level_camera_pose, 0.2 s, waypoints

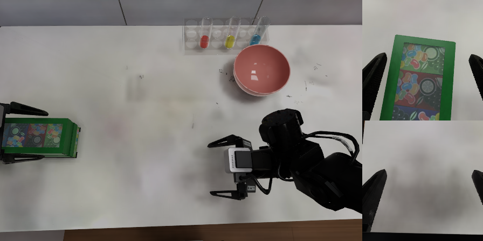R 76 540 60, -79 61 -1, -2 0 100, 98. L -318 513 132, 78 62 8, 11 -1 -99, 97. Camera 622, 0 95 31, 100 0 0
R519635265421561499498500600098 L421628283578562508511499401097

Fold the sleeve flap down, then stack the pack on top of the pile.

L422622277575562523528501404098
